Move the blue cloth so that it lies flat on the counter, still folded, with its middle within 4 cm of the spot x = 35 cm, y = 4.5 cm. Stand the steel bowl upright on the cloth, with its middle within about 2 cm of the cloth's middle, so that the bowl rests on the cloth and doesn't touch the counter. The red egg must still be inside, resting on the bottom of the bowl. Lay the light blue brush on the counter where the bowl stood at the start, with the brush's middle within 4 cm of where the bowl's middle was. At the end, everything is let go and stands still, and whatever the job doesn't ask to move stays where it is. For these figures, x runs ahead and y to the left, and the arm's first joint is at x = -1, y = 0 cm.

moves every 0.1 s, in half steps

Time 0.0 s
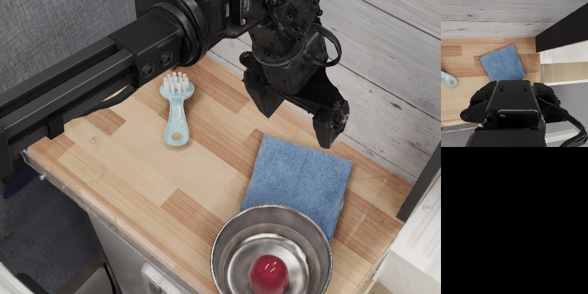C558 R517608324526597502428518567056

R502522502499502504500
R504544501498506511500
R509564502497508515500
R509580504498510519500
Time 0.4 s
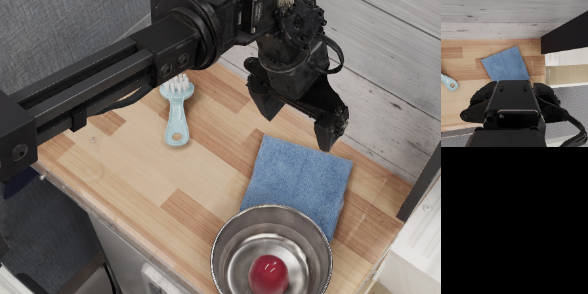C558 R518614326522598502428514568056

R506568499497510517500
R506568497495512517500
R506566499497512517500
R507566496497510517500
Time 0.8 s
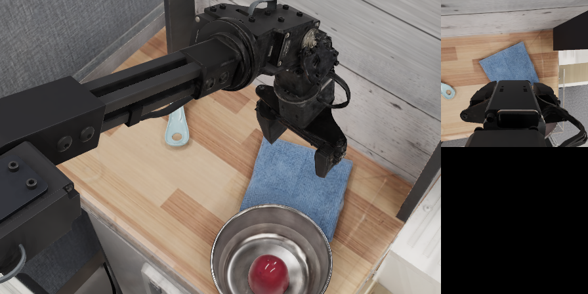C558 R520627327512599500430508571056

R506546497498508513500
R506536497500508510500
R503534495500508508500
R503532493498506509500
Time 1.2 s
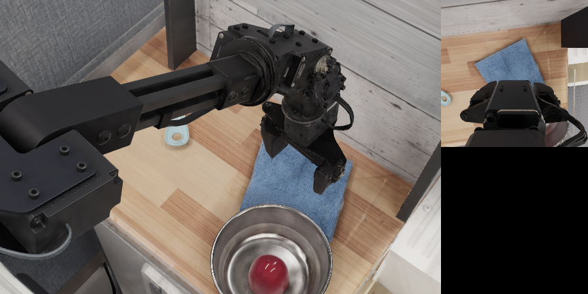C558 R520634327506600499433505574056

R501528496500506508500
R501524496499506506500
R503520495499504504500
R501520496499504506500
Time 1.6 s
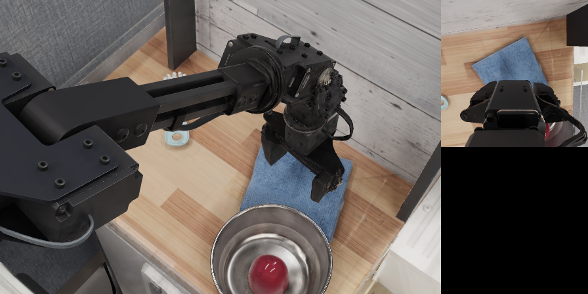C558 R520637327503600499434503575056

R503520495499506506500
R504518497501506504500
R504510497
R501506496
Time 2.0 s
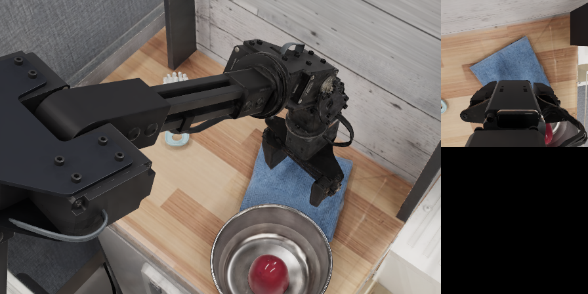C558 R520639327501600499435502576056

R501504496
R501502496
R503502495
R501504496
R501504496
hold
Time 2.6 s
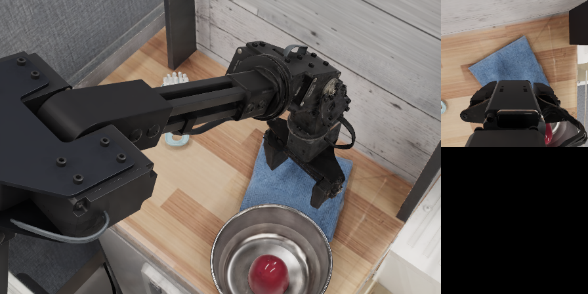C558 R520640327501600499436501577056

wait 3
R500506500
R500512500
R498514500
R500514498
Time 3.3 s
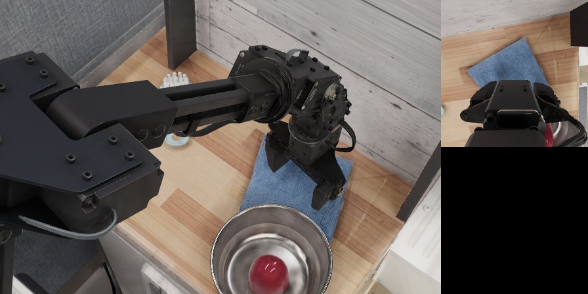C558 R521641327501600500436501577056

R498514500
R498514500
R498516498
R496518499
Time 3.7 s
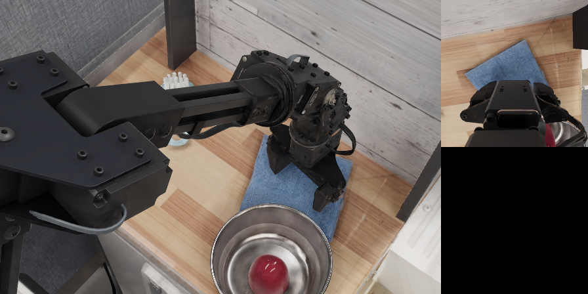C558 R522644328502600500436501577056

R496516499
R498516498
R497516496
R495518497
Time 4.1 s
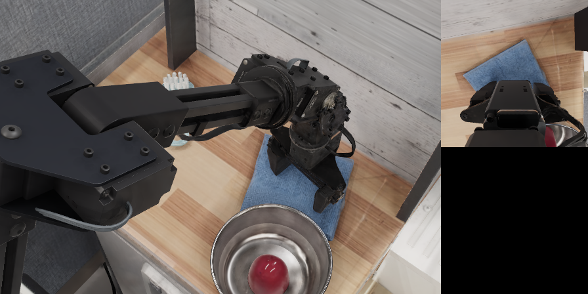C558 R522645328503600501436501577056

R495522497
R500500500500500500500
R500500500
R498506498
R498506498
R483510507
R468512514
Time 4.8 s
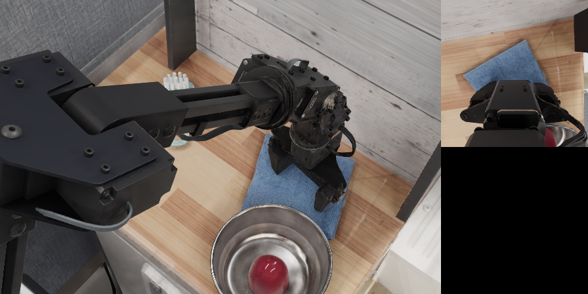C558 R522645329504600502437501577056

R459510532
R454510544
R452510546496494503500
R467510529496494503500
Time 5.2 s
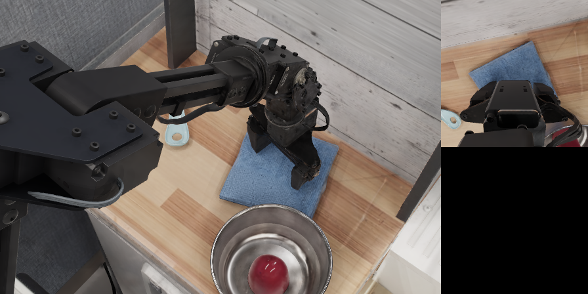C558 R516645336504600504437500578056

R476510523
R476510521
R472512522
R475512519
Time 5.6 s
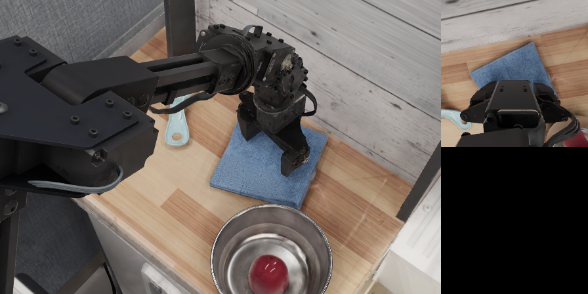C558 R514645340504600504437499578056

R477510517
R478512514
R478510512
R478510514
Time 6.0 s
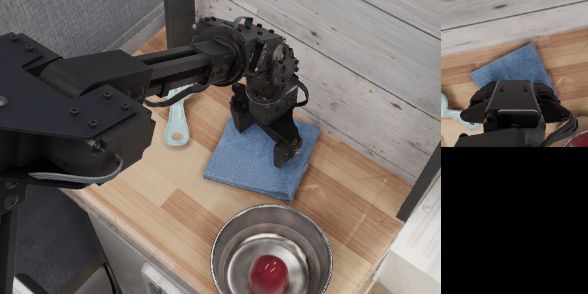C558 R512645342504600504437499578056

R480510512
R483512505
R486510503
R488510500
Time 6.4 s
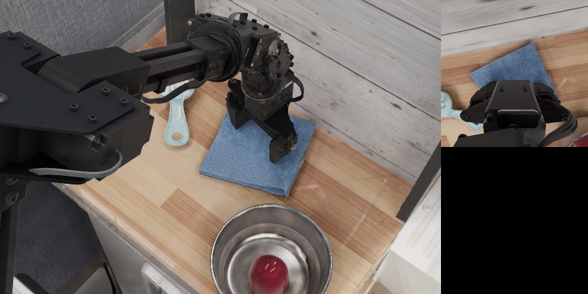C558 R511645343504600504437499577056

R488512500
R488510500
R488510500
R490508500
R492508500
R494508499
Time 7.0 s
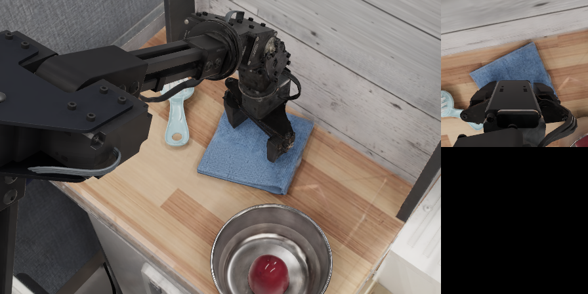C558 R511645344504600504436500577056

R498506498
R498506498
R496506499
R501490504498500500475
R506476509498500500475
R505454507500500500485
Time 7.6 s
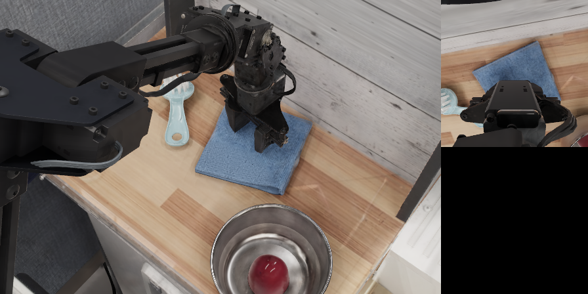C558 R509644344501600499435501576033

R508434500
R508424490505494493500
R504420479504484491500
R496430458502478491500
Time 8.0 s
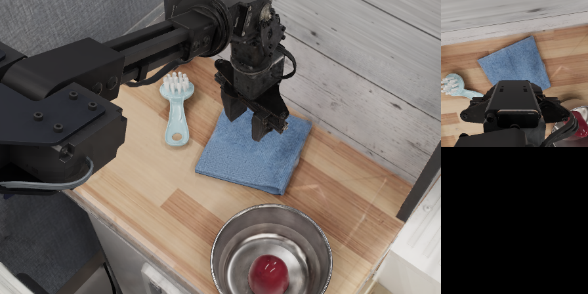C558 R508636342501600498433502574032

R490444441500476490500
R489448433498476490500
R489458431500478490500
R486470429500478490500
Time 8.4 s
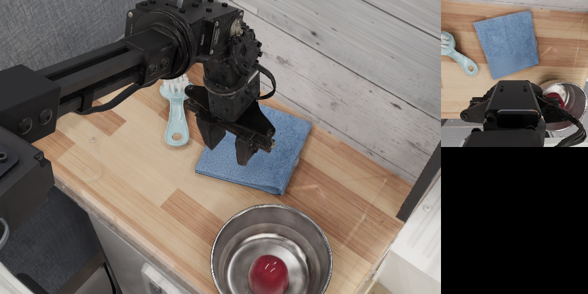C558 R502629329505600493419508558032

R487476425500476488500
R491488434502478487500
R495496444504482489500
R497500454502486491500
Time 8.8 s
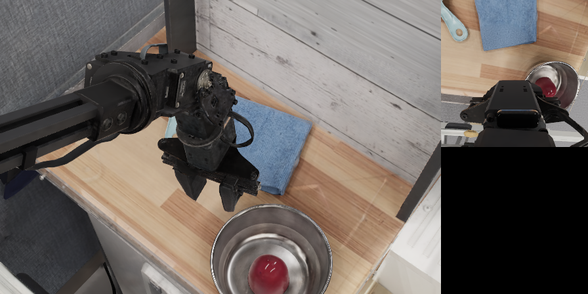C558 R498630317510599491412513545032

R501496463502490491500
R502494471504492491500
R504494479505494493500
R505494485505494493500
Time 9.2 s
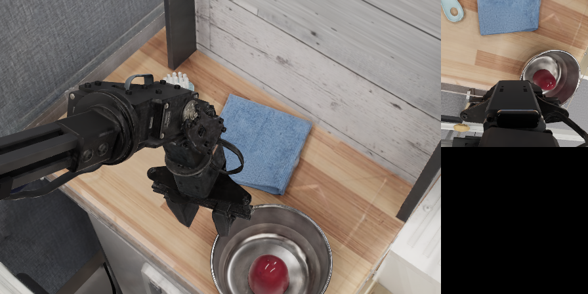C558 R497632312513599491409516539032

R508496486505496493500
R508498486505496495500
R508498486505494493500
R508498486505496493500
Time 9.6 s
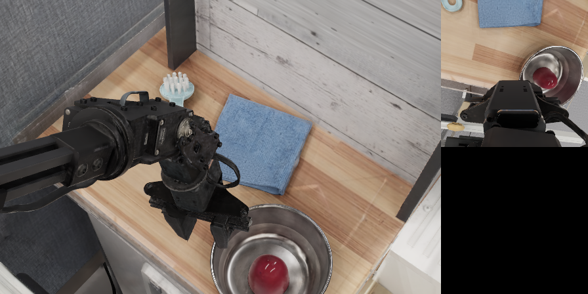C558 R496634309514599491408517536032

R508496488505496493500
R509492492503498495500
R509490496503500495500
R510488498505500495500
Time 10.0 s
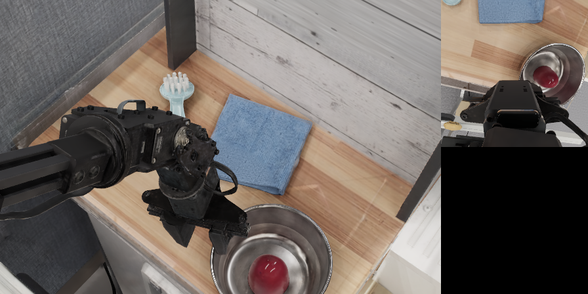C558 R496635308515598491408517534032

R510488498505500495500
R510488498505500495500
R510488498505500495500
R506492499
R504496501
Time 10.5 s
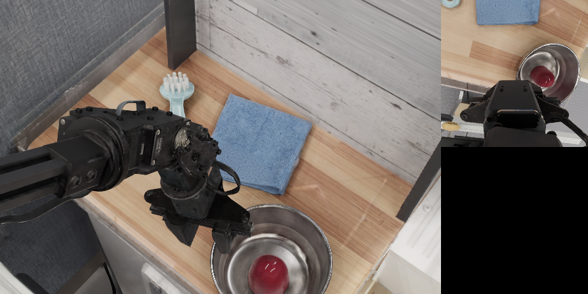C558 R497634308517598493408518535032

hold
hold
R504512499
R506522501
R504526497
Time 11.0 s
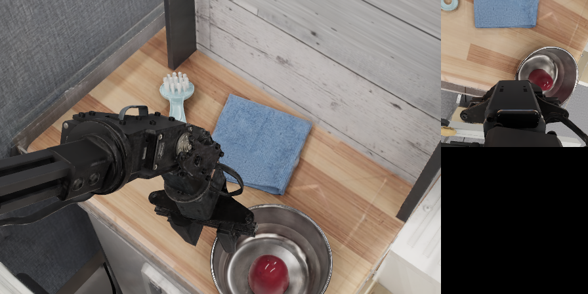C558 R498634309519598495408519534032

R501526496
R501522496
R502520498
R500520498
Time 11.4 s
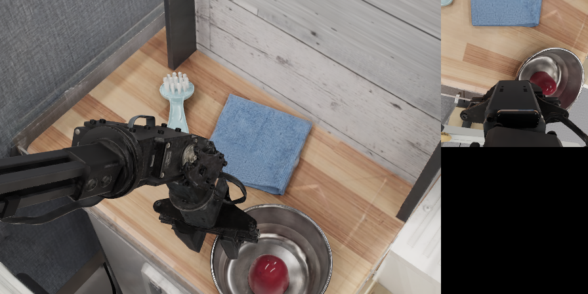C558 R499639309519598495408519533032

R502520498
R502516498
R499510496
R497506496
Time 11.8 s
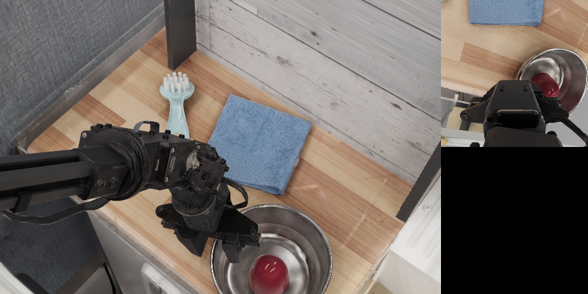C558 R499641308518598494407519532032

R498504498
R500506498
R500504500
hold
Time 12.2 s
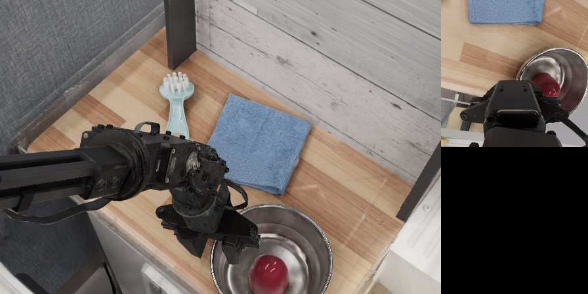C558 R499641308518598494407519533032

hold
hold
R500500498500500500468
R500500500500500500468
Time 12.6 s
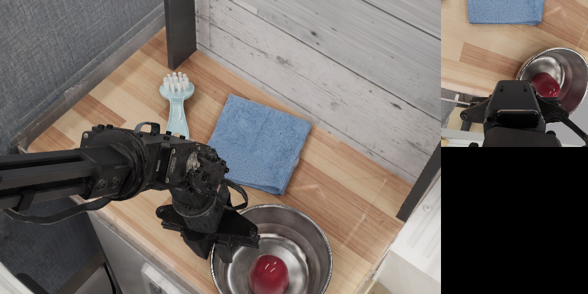C558 R499641308518598494408519533012

R500500500500500500481
R500500500500502500495
R498500500500500500494
R498500500500500500494
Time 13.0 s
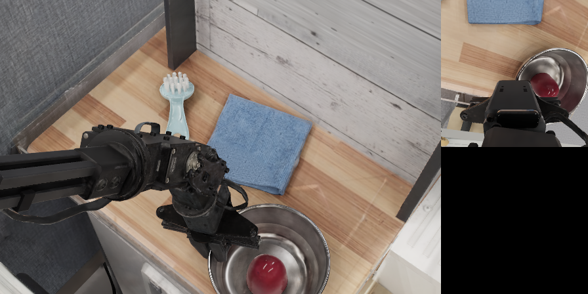C558 R499641308518598494408519533006

R500488500
R500474500
R500456510
R502442520
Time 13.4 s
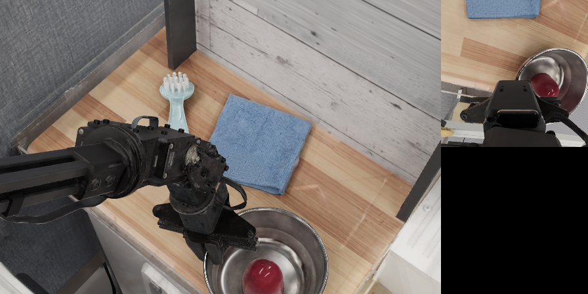C558 R499637307516598490408518536006

R504458520
R503478516506496497494
R500492508
R502492508
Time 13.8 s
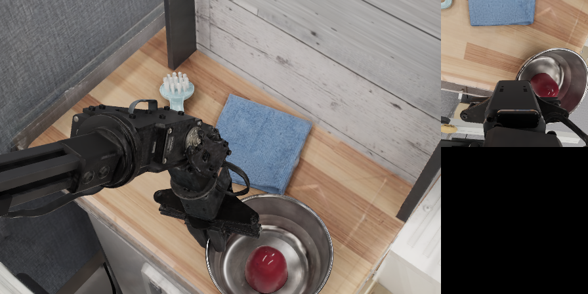C558 R499634308516598491409519536006

R502492508
R501492506
R501494506
R501496504
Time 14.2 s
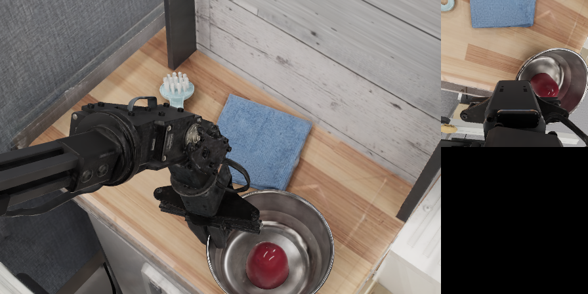C558 R499633309517598492408519535006

hold
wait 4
R499500529
R497500558
R496504574
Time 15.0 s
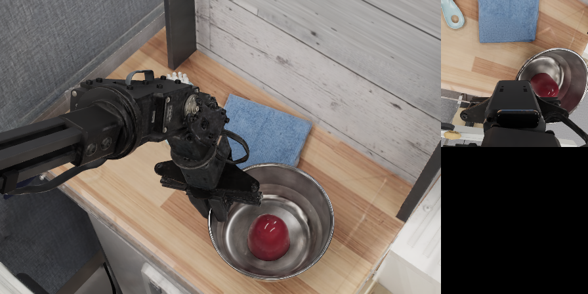C558 R499632316518598494408519534006

R494510573
R494510573
R495508546
R497510545
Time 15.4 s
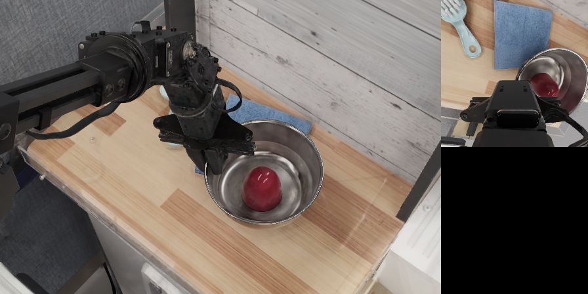C558 R499632329518598494407519533006

R497512558
R497512568
R496514544
R498516533
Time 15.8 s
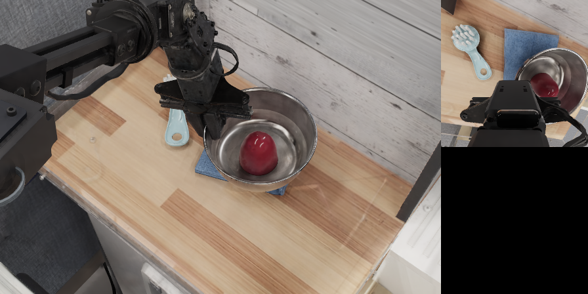C558 R498634339518598494407519533006

R500518531
R500518531
R498518523
R500514518
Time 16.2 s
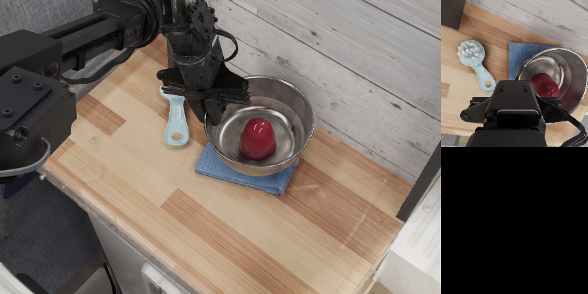C558 R498636345518598494407519533006

R501510516
R502516508
R500520502
R502520500
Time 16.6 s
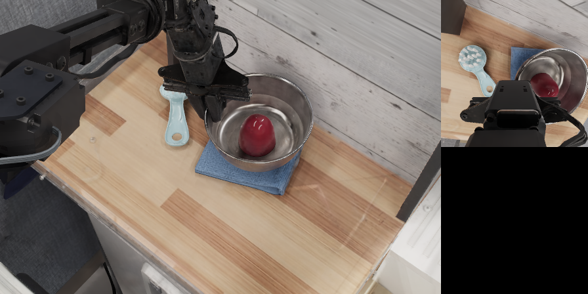C558 R499637347517598493407519533006

R502520498
R502514498
R502510498
R501508496
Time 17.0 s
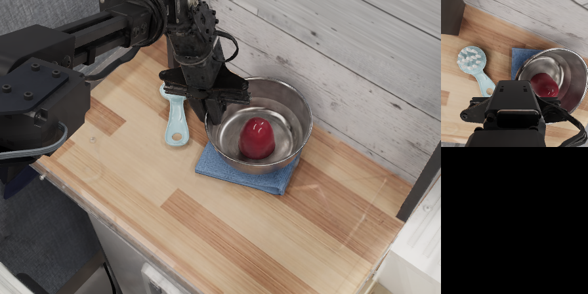C558 R499639347517598493407519533006

R501508496
R501508496
R502508498
R500506498
hold
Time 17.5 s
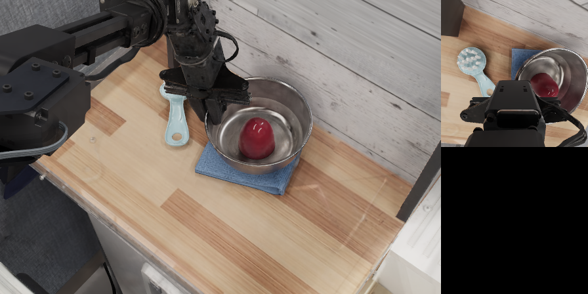C558 R499639347517598493408519534006

hold
hold
R502500500500500500538
R500500500500500500537
R496478501500500500528
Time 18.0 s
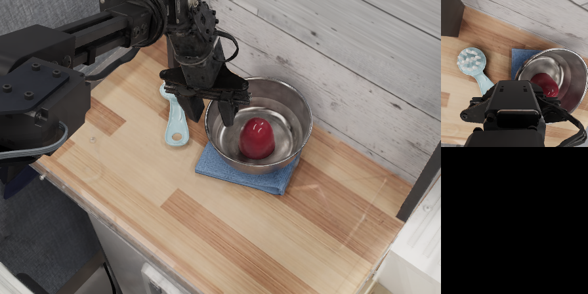C558 R499639347517598493408519534037

R492456502500498500509
R489450504501482504500
R484448513505468507500
R478464514504468509500
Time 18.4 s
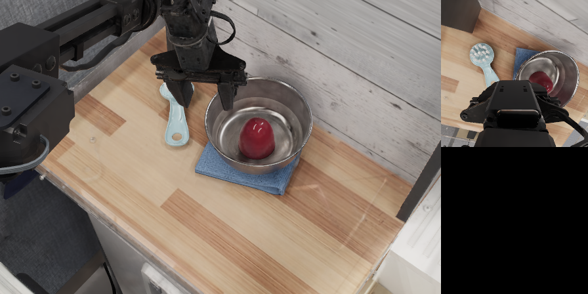C558 R497631348515599495404515522042

R472476516502470510500
R469494520500466508500
R468506523500464508500
R471516520500466510500
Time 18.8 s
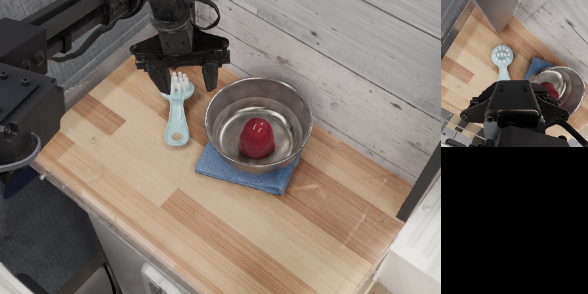C558 R491630352509600499400509500042

R476524513500470508500
R485524509499476506500
R489514506499486504500
R493512504499490504500
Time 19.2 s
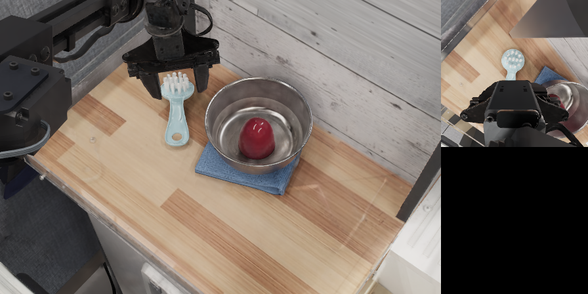C558 R489633353506600499401505487042

R494514501499486504500
R496516501499484504500
R494518501497486505500
R494518503499486504500
